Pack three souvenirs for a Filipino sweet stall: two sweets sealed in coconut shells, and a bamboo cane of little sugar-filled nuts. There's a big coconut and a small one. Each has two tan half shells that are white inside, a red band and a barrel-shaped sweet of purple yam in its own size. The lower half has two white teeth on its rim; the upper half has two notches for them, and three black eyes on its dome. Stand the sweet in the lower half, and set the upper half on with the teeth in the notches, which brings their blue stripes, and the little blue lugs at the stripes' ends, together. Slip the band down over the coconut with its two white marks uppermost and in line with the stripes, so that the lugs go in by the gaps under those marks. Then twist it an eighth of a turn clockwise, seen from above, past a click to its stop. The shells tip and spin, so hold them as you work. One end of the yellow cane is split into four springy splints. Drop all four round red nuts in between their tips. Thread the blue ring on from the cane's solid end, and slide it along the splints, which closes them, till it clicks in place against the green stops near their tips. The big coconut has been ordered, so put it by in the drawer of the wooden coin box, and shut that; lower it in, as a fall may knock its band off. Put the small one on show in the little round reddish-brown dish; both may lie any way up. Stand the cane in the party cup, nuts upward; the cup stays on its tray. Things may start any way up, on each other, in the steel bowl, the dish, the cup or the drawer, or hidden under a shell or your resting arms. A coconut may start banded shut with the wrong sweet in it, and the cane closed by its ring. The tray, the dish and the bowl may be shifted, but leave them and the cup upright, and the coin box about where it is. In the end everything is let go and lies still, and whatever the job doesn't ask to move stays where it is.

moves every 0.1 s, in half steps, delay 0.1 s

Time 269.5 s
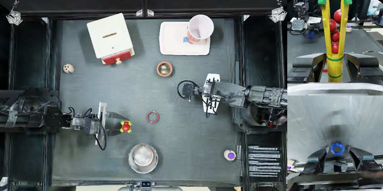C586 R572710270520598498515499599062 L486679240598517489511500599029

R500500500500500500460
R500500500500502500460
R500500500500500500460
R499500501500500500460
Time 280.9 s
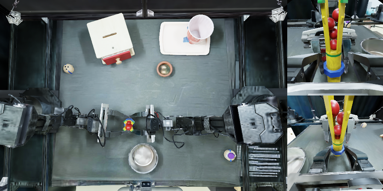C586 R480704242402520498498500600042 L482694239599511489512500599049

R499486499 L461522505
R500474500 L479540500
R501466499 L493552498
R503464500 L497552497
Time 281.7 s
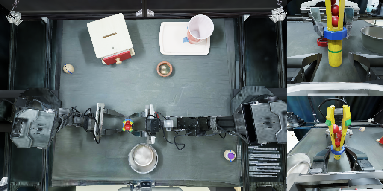C586 R480694241402519498498500600042 L479703240599511488512500599049

R503490500 L526504499
L524502500
R503506503 L523500501
R501504501 L523498501
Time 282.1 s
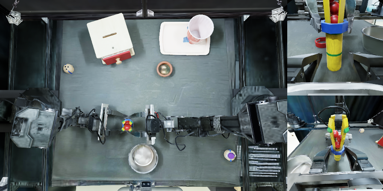C586 R480692241402519498498501600042 L483704239599512488512501599049

R503506500 L523496501
R501504501 L521496503
R501504501 L514492501
R501504499 L510492505
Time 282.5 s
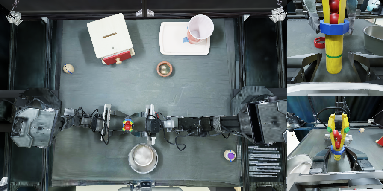C586 R480693241402520498498500600042 L485705239598513488512501599049

R501504501 L507490502
L508490503
L508488500
L507490502
L507492502
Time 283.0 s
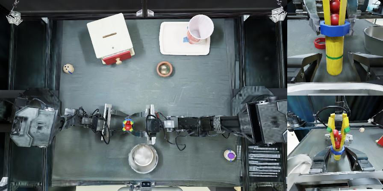C586 R480693241402520498498500600042 L485704239599512488512500599049

L504494502
L501496501
hold
hold
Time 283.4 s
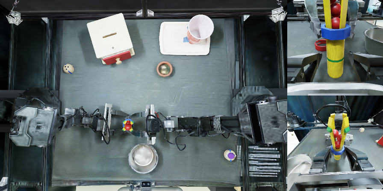C586 R480693241402520498498500600042 L486703239599511489511500599049

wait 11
L500500500500500500460
L500500500500500500460
L500502500500500500464
L500500500500500500473
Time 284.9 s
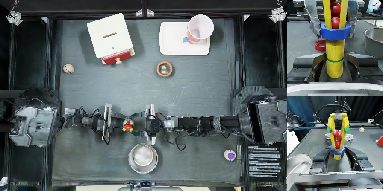C586 R480693241402520498498500600042 L486703239599511489511500599028

L500500500500500500473
L500500500500500500473
R500498500
R500496500
R499478499
R500464500
R500452497
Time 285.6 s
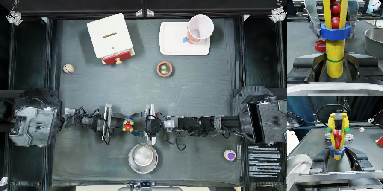C586 R481692241403522497497500600042 L486703239599510489511500599028

R497440500 L497506500
R497434500497500505490 L496510501
R496424498497500508490 L493514501
R496420498498500510490 L490520501501500507490
